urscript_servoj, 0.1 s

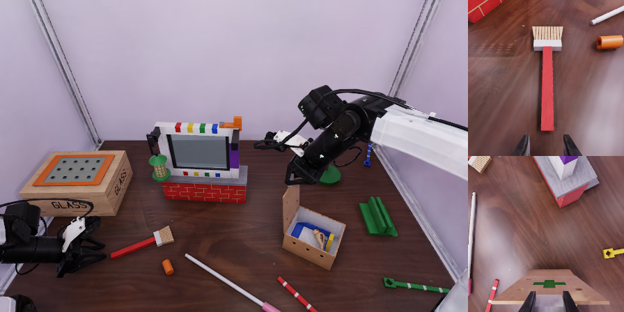R joints 35 95 91 -60 -11 -23, 306 -145 213, 25 40 -88, 87 -50 2, 24. L joints 20 75 23 -30 50 79, 208 338 42, 35 -69 -63, -89 -45 0, 30. Camera -158 -20 663, 77 2 -64, 2 -100 -1
servoj([0.6186, 1.6631, 1.5891, -1.0453, -0.1903, -0.3985]) # right
rq_move(189) # right
servoj([0.3478, 1.3004, 0.3959, -0.5203, 0.8702, 1.3749]) # left
rq_move(174) # left

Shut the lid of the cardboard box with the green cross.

servoj([0.5989, 1.6162, 1.5489, -1.0842, -0.1915, -0.4314]) # right
rq_move(193) # right
